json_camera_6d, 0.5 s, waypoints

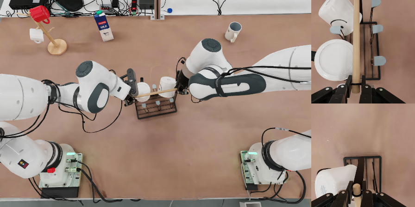R 111 -72 956, -22 37 90, 17 92 -34, 20. L -109 -28 941, 38 26 89, 18 92 -35, 20. Camera 1041, -1 -36 -93
{"right": {"position": [0.111, -0.072, 0.956], "rotation": [0.960, -0.080, 0.269, 0.173, 0.924, -0.341], "gripper": 0.020}, "left": {"position": [-0.109, -0.028, 0.941], "rotation": [0.905, -0.298, -0.304, 0.184, 0.918, -0.352], "gripper": 0.020}}

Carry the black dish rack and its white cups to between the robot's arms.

{"right": {"position": [0.096, -0.063, 0.962], "rotation": [0.955, -0.070, 0.288, 0.166, 0.932, -0.324], "gripper": 0.000}, "left": {"position": [-0.088, -0.032, 0.946], "rotation": [0.890, -0.292, -0.350, 0.173, 0.927, -0.334], "gripper": 0.000}}
